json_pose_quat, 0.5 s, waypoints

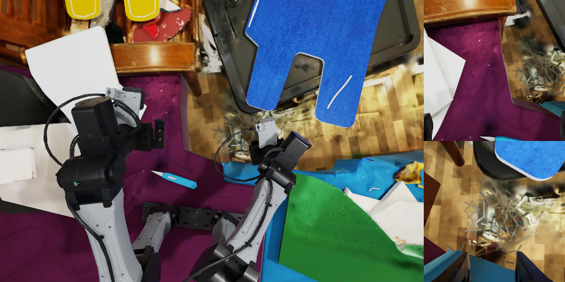R 288 -182 95, 46 18 -87, 33 -94 -1, 37. L 283 138 317, 48 1 -88, 1 -100 -1, 98. Camera 215 -71 916, 7 5 -100, 11 -99 -5
{"right": {"position": [0.288, -0.182, 0.095], "rotation": [0.050, -0.953, -0.162, -0.251], "gripper": 0.037}, "left": {"position": [0.283, 0.138, 0.317], "rotation": [0.004, -0.969, -0.003, -0.246], "gripper": 0.098}}

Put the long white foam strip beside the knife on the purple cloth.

{"right": {"position": [0.402, -0.346, 0.114], "rotation": [-0.041, -0.950, 0.152, -0.269], "gripper": 0.036}, "left": {"position": [0.282, 0.138, 0.317]}}
